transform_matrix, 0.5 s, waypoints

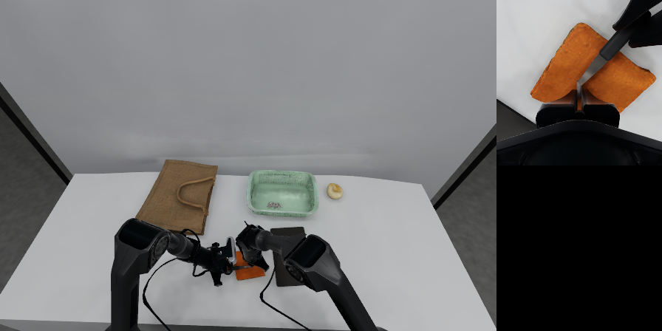R 306 3 20, 3 -4 -100, 66 75 0, 4. L 277 88 34, 11 -51 -85, 98 18 2, 13. Camera -89 -12 989, 67 4 -74, 4 -100 -2
right matrix: -0.746 0.665 0.034 0.306 0.664 0.747 -0.037 0.003 -0.050 -0.005 -0.999 0.020; gripper: 0.004
left matrix: -0.138 0.984 0.110 0.277 0.841 0.175 -0.513 0.088 -0.524 0.022 -0.851 0.034; gripper: 0.013

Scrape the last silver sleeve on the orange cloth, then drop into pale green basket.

right gripper: 0.000
left matrix: -0.124 0.986 0.109 0.280 0.843 0.163 -0.513 0.084 -0.524 0.028 -0.851 0.029; gripper: 0.000
